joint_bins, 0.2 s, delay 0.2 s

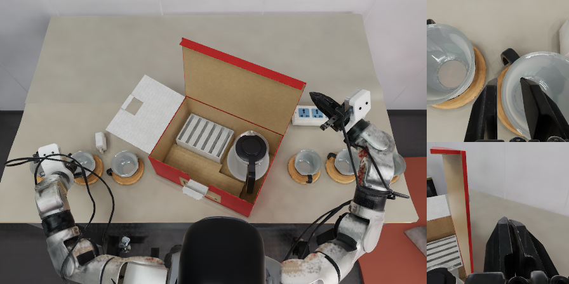R joints -52 -56 -4 22 46 33 50, 407 -191 281, 73 68 -3, 68 -73 -1, 0. L joints -14 64 22 26 -43 58 -13, 294 441 56, 65 24 -72, 35 -94 0, 20. Camera -6 5 876, 43 4 -90, 6 -100 -1

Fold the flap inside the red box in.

128 128 128 128 128 128 128 0 125 140 134 120 123 145 128 69
